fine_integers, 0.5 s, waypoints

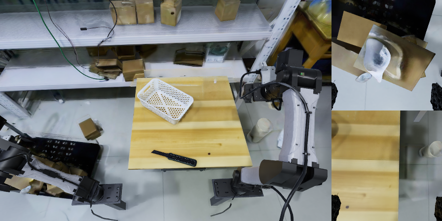R 277 -363 312, 47 -2 -88, -3 -100 1, 94. L 164 718 51, 23 2 -97, 7 -100 0, 94. Camera -146 0 876, 55 -1 -83, -4 -100 -2
27720,-36331,31150,30327,-352,7573,9400,16402,71751,5063,-31108,-1147,-3708,9400

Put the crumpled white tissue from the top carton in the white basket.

27720,-36331,31151,30327,-352,7573,9400,14253,73040,2263,-31266,-17,-4410,9400
